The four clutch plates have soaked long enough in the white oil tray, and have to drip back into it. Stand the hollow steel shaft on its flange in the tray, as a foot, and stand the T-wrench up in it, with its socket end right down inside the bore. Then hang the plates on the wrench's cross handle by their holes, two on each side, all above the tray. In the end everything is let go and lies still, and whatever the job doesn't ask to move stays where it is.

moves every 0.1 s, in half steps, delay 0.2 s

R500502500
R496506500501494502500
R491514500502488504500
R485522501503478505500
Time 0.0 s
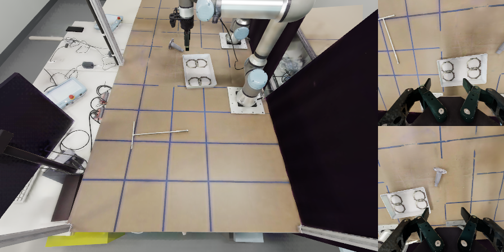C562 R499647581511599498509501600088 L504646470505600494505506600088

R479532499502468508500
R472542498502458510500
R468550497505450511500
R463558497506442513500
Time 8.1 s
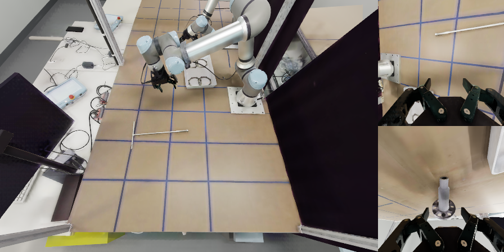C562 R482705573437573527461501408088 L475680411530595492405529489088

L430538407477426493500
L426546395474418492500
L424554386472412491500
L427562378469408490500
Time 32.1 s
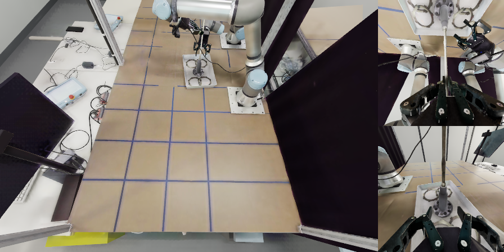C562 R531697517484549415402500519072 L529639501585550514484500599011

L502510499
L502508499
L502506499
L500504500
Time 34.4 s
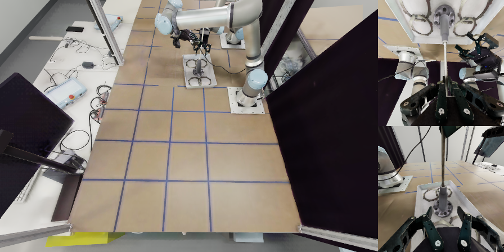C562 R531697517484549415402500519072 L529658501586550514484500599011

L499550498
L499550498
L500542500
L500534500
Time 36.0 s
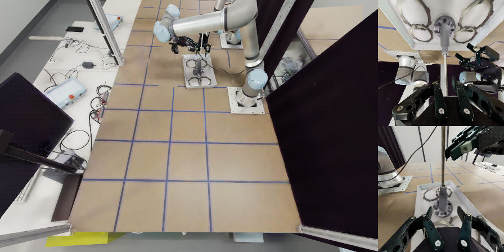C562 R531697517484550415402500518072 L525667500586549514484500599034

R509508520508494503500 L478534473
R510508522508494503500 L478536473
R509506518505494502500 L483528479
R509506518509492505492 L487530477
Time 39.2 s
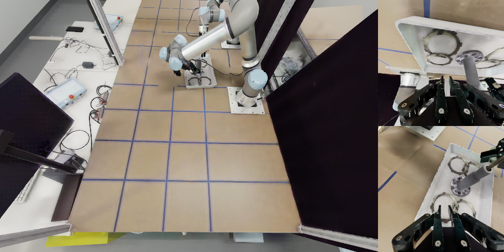C562 R539707531507592461412486454023 L529701478576562517474505596018

R505510511521480508500 L522524481482478533500
R505510511521480508500 L525524482481476535500
R506512513521480508500 L526524481479474536500
R505510511519482507500 L523520483482478533500
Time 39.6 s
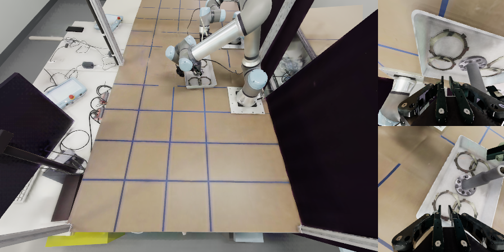C562 R540708532506595470417488445023 L532704476565573519464508593018

R505510511519482507500 L525520482480476534500
R506512513521480508500 L526520481479474536500
R505510511519482507500 L524516484481478531500
R505512511519482507500 L525518484480476534500
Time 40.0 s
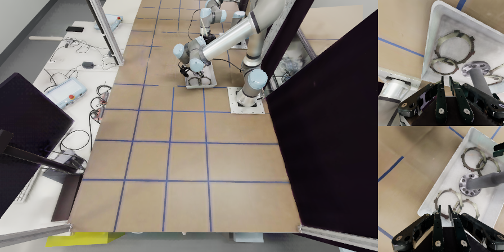C562 R541709534506597478422491438023 L535707474552583518454510588018

R506512513521480508500 L527518483481476535500
R505510511519482507500 L524516484483478530500
R505512511519482507500 L524516486482478533500
R505512511519484507500 L526514485482478533500
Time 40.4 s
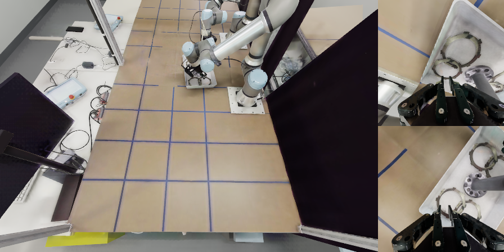C562 R541711535504599487427494432023 L539709472539591515444510582018

R505514511518484505500 L527514487482478533500
R504514509516486506500 L527514487483480530500
R504512509513488505500 L525512488484482527500
R503512507511490504500 L524512489487484524500
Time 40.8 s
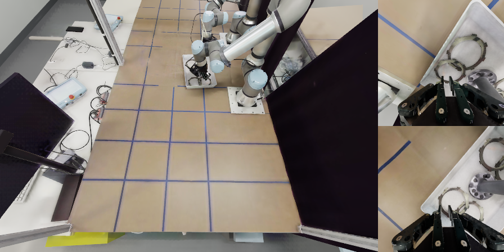C562 R542712536502600493431497427023 L542711470527596512437508577018

R503510507508492503500 L522510490488486521500
R503510505506492504500 L518510491490486520500
R503508505505494502500 L513506494492490515500
R504508503 L511508495493492512500
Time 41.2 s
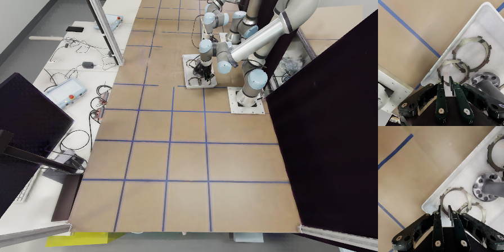C562 R542713537501600499435499424023 L545713469515599507430505572018

R504508503 L511508495494492511500
R504508503 L509508496495494509500
R504508503 L509508496495494509500
R504508503 L509508496495494509500
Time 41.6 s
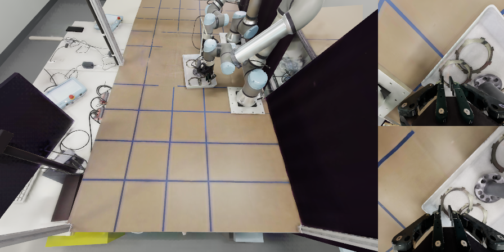C562 R543714538500600500436500423023 L547714468510599505428504569018

R502508504 L507508497497494508500
R501508502 L507506497496496506500
R501506502 L505506497496496506500
R501506502 L505506497496496506500
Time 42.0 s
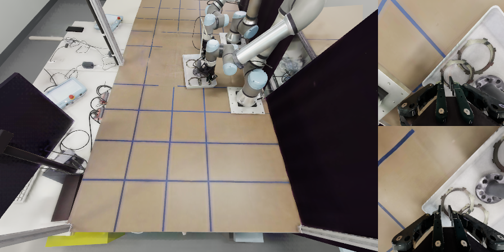C562 R543715538500600500436500423023 L548715468506600503426502567018

R501506502 L505504497496496506500
R501506502 L506504499498496505500
R501506502 L504504500498496505500
R502506504 L504504498
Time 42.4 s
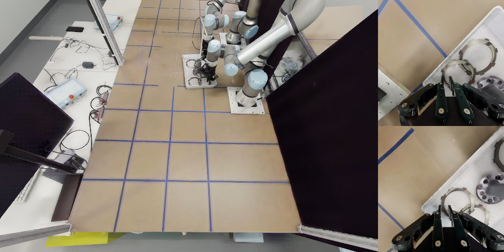C562 R543716538500600500436500423023 L549716467504600502425502566018

R502504504 L504504498498498505500
R502504504 L504504498498498505500
R502504504 L504504498498498505500
R501504502 L504504498497496504500
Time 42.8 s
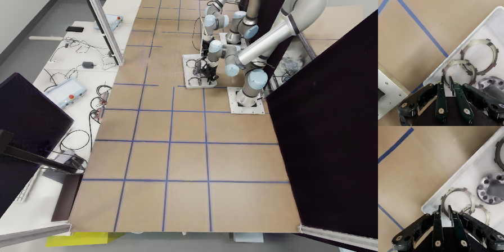C562 R543716538500600500436500423023 L549716467502600502424501565018

R501504502 L504504498497496504500
R501504502 L504502498
hold
hold
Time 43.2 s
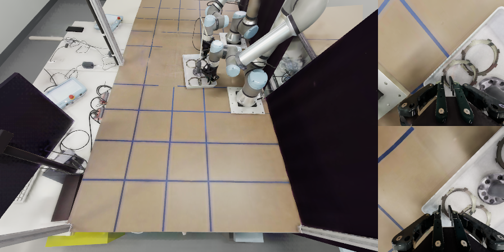C562 R543717538500600500436500423023 L550717467501600501423500564018

hold
hold
hold
hold
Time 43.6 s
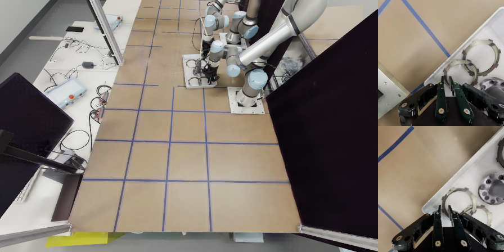C562 R543717538500600500436500423023 L550717467500600500423500564018

R502508499
R505514497500502500500
R507522497
R507518497
R505520497
R504520498
R502516499
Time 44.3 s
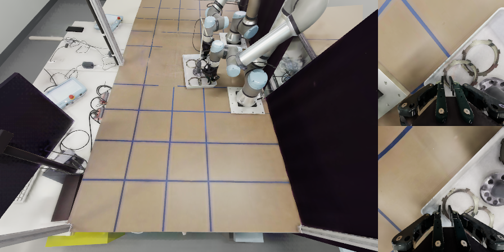C562 R544719538500600500436500423023 L550717467500600500423500564018

R502514499
R502510499
R502506499
R502504499500502500477
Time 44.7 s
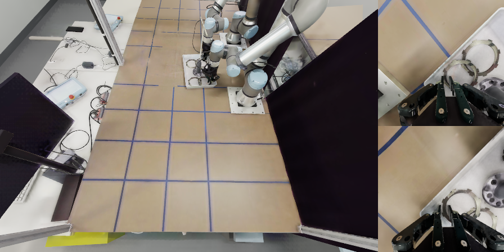C562 R544721538500600500436500423023 L550717467500600500423500564018

R502502499500502500477
R501502497500500500477
hold
R501500497500500500487
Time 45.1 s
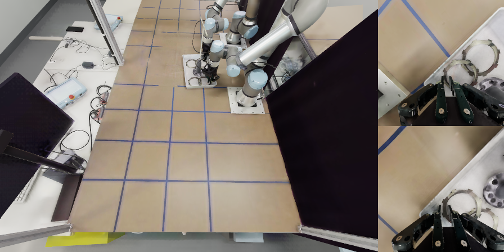C562 R544722538500600500435500424014 L550717467500600500423500564018

R502500499500500500487
R502496499500500500487
R500492500
R500480500
R500468500
R497458499
R497460499
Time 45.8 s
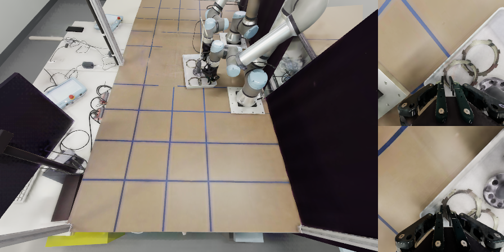C562 R544721538500600500435501424013 L550717467500600500423500564018

R497468499
R497478499
R497486499
R497492499
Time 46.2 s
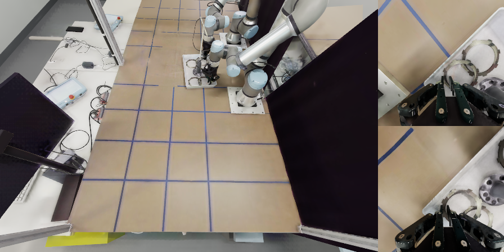C562 R544717538500600500435501424013 L550717467500600500423500564018

R497494499
R497496499
hold
hold
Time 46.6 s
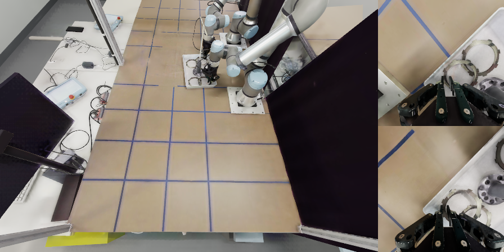C562 R544716538500600500435500424013 L550717467500600500423500564018

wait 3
R501502502499498498490
R501500502497496495490
R501500502498492490490
R499498503497486484490
R496494502494480478490
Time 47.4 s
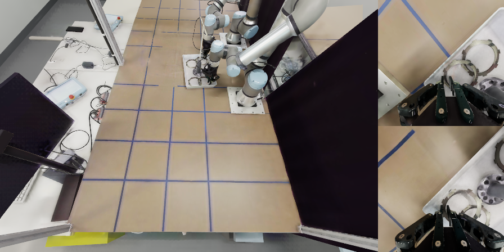C562 R544716538501600500436501423013 L550717467500600500423500564018

R495490504492472473490
R495484504488468466490
R495478504482462462490
R494468505476460458490
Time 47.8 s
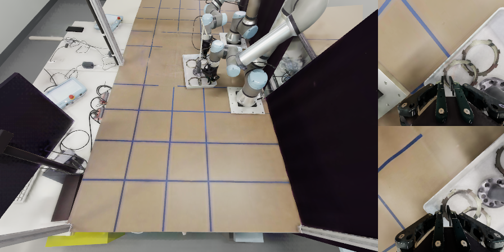C562 R544715538510599498444504417013 L550717467500600500423500564018

R493458503471458456490
R491448504463458455490
R488434503457458456490
R484422503449460458490
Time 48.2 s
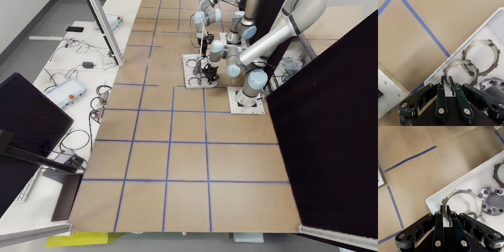C562 R543711539529595492460504408013 L550717467500600500423500564018

R479410503443462458490
R475398503436466462490
R470388503431472466490
R464380504429476472490
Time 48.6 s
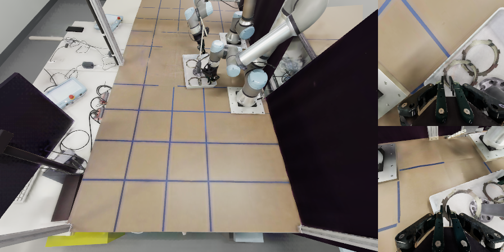C562 R541701539548585479476490404013 L550717467500600500423500564018

R460374504427482477490
R453370504425488482490
R450368506427492486490
R446368508430498491490
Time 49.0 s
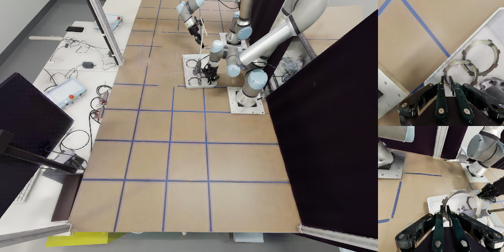C562 R537687540560570461483464408013 L550717467500600500423500564018

R443372509434502496490
R443380509437506499490
R443390511444508502490
R448402511451508503490
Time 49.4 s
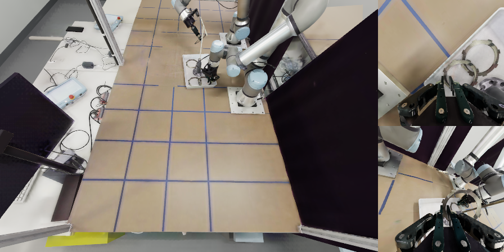C562 R530671541563554444482439423013 L550717467500600500423500564018

R453416513460508504490
R461434512469508504490
R471452509477506502490
R483470506486504502490
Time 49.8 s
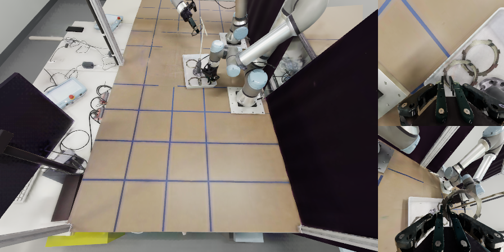C562 R524660542560542432481425437013 L550717467500600500423500564018

R490484502491502500490
R494492501
R498496501
hold
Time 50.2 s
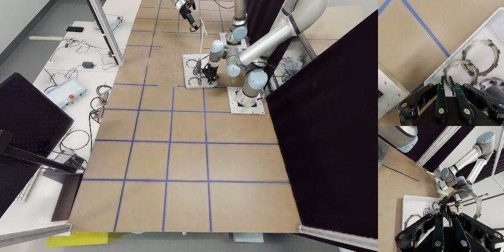C562 R522656543559538429480421442013 L550717467500600500423500564018

hold
R502494495494504501490
R507478481478510506490
R510458464461518512490
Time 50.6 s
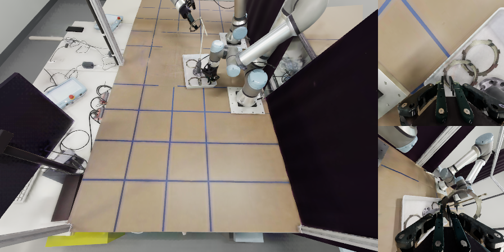C562 R522656543559537428480421442013 L550717467500600500423500564018

R511440453447528518490
R507434450442532523490
R503444459450532521490
R500460471466524516490
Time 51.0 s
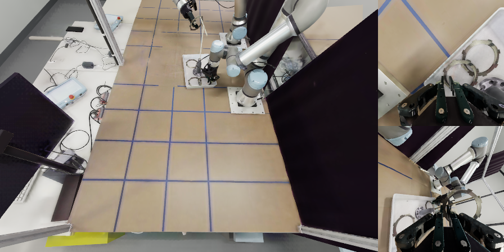C562 R523651538551527418480411458013 L550717467500600500423500564018

R499476483479516512490
R500488491490508507490
R502494495495504504490
R503498496
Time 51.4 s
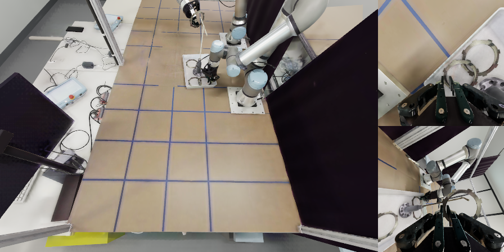C562 R523646535541518411483405473013 L550717467500600500423500564018

R502498499
hold
hold
hold
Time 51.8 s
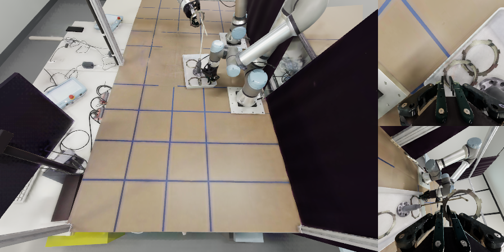C562 R523646535540517410483405474013 L550717467500600500423500564018

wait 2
R506500489
R509500478500502500490
R513500467500504500490
R515500457500506500490
R516498455499506498490
R514498460499506498490
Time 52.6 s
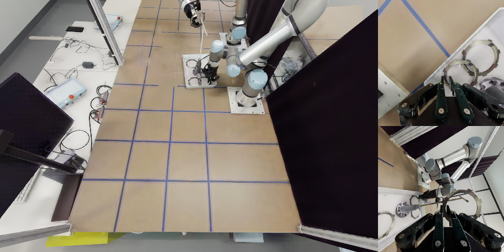C562 R524646532539518410483405474013 L550717467500600500423500564018

R514498460499506498490
R516498459500506500490
R517498457500506500490
R518498454500506500490
